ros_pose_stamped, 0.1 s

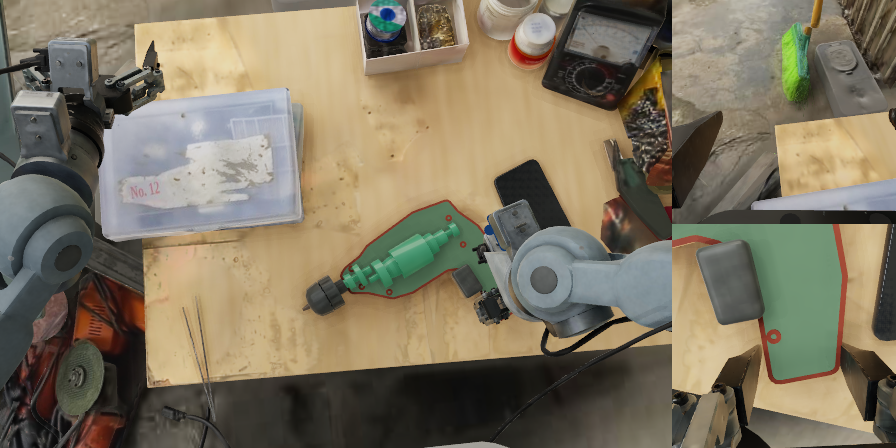R 232 -229 23, 0 0 -100, 29 -96 0, 51. L 551 216 248, 83 -12 -55, -14 -99 0, 101. Camera 139 2 1168, 19 -2 -98, -10 -99 0
right_pose: {position: {x: 0.2324, y: -0.2289, z: 0.0225}, orientation: {x: 0.989, y: 0.147, z: -0.001, w: 0.001}}
right_gripper: {position: 0.0509}
left_pose: {position: {x: 0.5513, y: 0.2159, z: 0.2477}, orientation: {x: 0.877, y: -0.060, z: 0.475, w: 0.033}}
left_gripper: {position: 0.1014}

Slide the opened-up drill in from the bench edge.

right_pose: {position: {x: 0.2323, y: -0.2292, z: 0.0226}, orientation: {x: 0.989, y: 0.147, z: -0.001, w: 0.001}}
right_gripper: {position: 0.0338}
